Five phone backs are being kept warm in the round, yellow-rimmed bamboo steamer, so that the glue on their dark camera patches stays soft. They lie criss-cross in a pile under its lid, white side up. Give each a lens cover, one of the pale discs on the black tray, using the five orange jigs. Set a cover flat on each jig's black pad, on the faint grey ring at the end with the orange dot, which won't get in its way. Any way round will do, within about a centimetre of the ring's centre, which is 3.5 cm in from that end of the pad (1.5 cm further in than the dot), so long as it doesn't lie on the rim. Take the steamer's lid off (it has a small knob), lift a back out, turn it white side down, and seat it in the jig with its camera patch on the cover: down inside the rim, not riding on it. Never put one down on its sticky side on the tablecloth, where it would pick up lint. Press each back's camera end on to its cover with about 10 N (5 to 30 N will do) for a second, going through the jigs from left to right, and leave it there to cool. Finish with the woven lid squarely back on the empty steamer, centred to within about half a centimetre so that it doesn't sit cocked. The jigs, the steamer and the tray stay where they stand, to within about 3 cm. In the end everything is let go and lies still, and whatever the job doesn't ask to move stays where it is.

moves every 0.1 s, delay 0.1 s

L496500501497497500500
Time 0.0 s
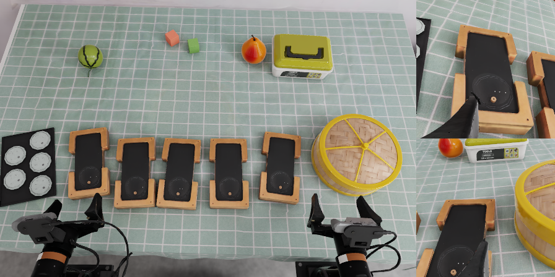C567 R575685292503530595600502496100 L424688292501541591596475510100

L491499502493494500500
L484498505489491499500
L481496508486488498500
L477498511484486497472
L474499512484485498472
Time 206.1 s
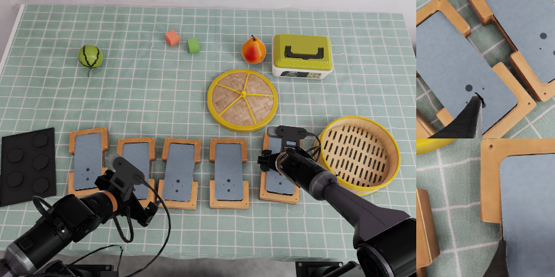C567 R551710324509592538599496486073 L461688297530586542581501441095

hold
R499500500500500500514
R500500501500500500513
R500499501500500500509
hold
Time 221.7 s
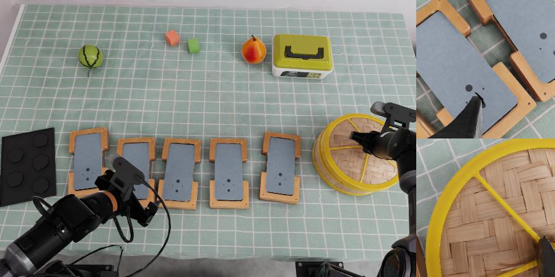C567 R603687328516589542593500464013 L461688297530586542581501441095

R502496505
R502495505
R502495505
R502496504
R501496503
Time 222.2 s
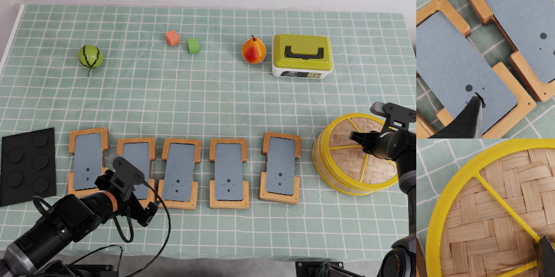C567 R603687329516589543593500464013 L461688297530586542581501441095

R501497503
R501497502
R500497502
hold
hold
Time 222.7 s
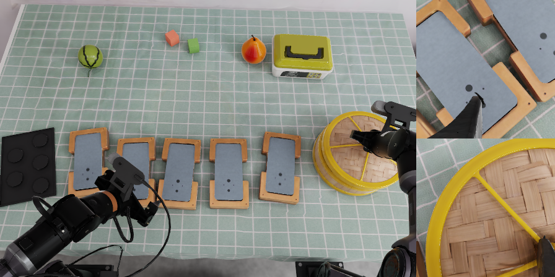C567 R604686329517588544593500464013 L461688297530586542581501441095

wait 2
R499502501
R498504501
R498506501
R498508501
R499511499
R498512498
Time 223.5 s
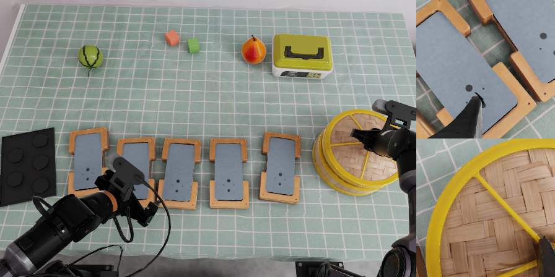C567 R604686330518587546593500464013 L461688297530586542581501441095

R498513497
R498512497
R498513497
R498513498
R498510498
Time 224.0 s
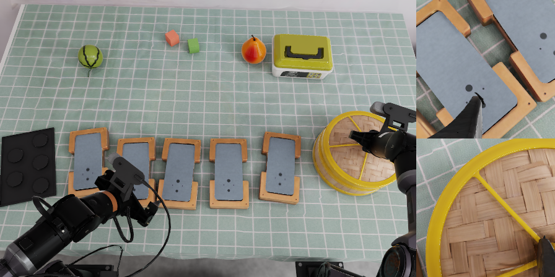C567 R604689330518587545593500464013 L461688297530586542581501441095

R498508497
R498508497
R498508497
R498508497
R498507498
R499503499
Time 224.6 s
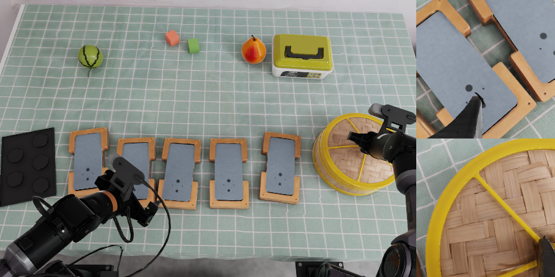C567 R604690330517588545593501463013 L461688297530586542581501441095

hold
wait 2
R499500499499500500531
R499500499499500500531
R500501499499500500523
R500500499499500500505
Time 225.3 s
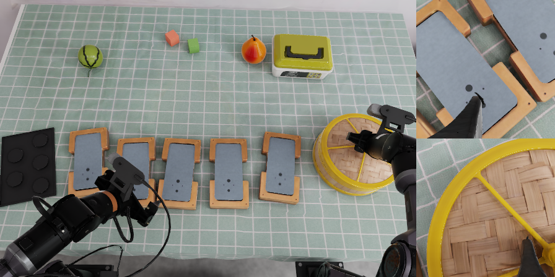C567 R603691330517588545593501464041 L461688297530586542581501441095

hold
hold
hold
hold
hold
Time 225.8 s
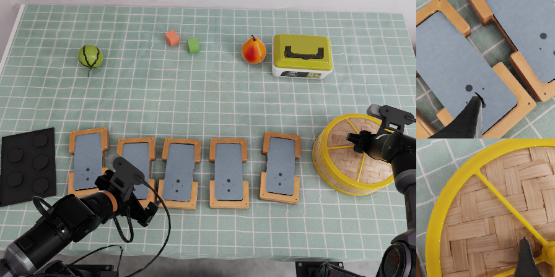C567 R603691329517588544593500464041 L461688297530586542581501441095

R500492501
R501485501
R497481492
R494480483502500499500
R491483473502500499540
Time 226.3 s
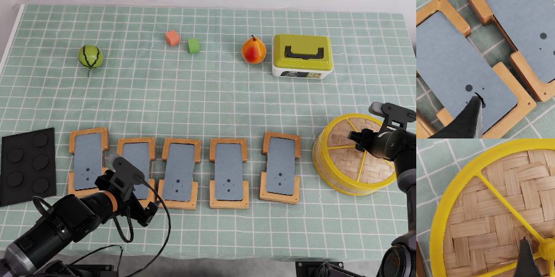C567 R603686328517588544593500464041 L461688297530586542581501441095

R488489466502500499540
R487495462501500500540
R487497465501500500521
R490498473500500500508
R492498478
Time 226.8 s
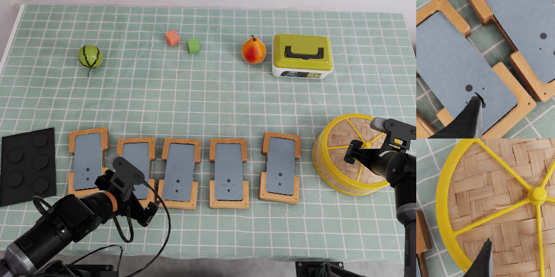C567 R599683317518587546593500464094 L461688297530586542581501441095

R493498480
R494499482501499500500
R494500484
R495500488
R495500490
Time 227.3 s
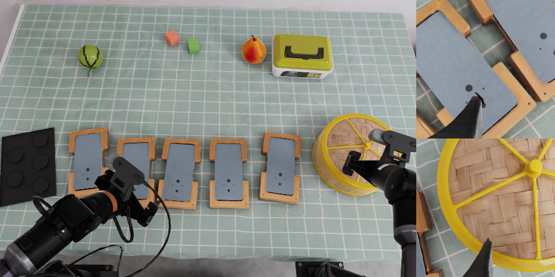C567 R596681310518586547594500465094 L461688297530586542581501441095

R495500490
R495501489
R495501489
R496501492
R497501495
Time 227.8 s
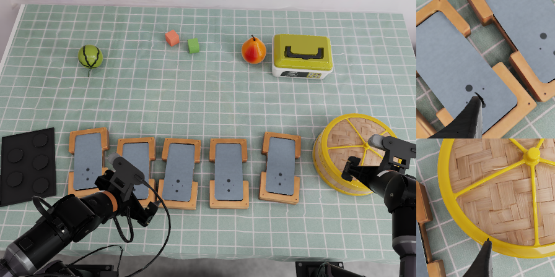C567 R595680307518586547594500465094 L461688297530586542581501441095

R497502497
R498502497
R498502497
R498502497
R498502498
hold
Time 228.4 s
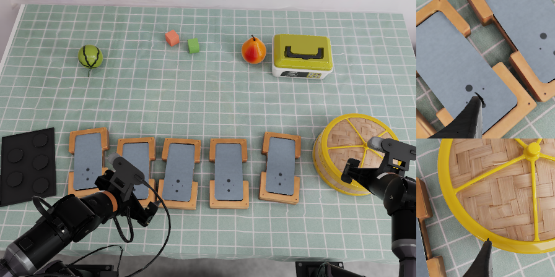C567 R594681306518586547594500465094 L461688297530586542581501441095

hold
hold
hold
hold
hold
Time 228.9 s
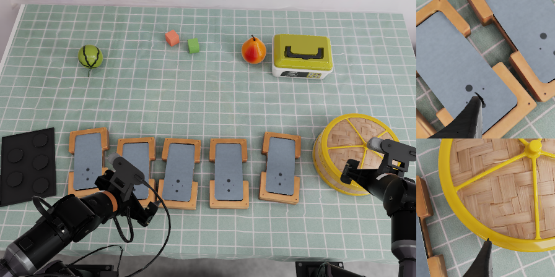C567 R594681306517587547594500465094 L461688297530586542581501441095

hold
hold
hold
hold
hold
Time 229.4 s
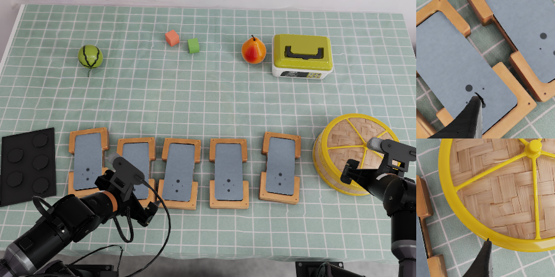C567 R594681306517587547594500465094 L461688297530586542581501441095

hold
hold
hold
hold
hold
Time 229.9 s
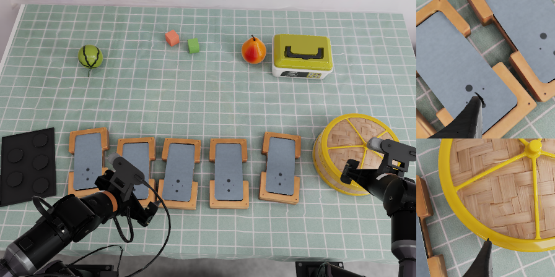C567 R594681306517587547594500465094 L461688297530586542581501441095

done
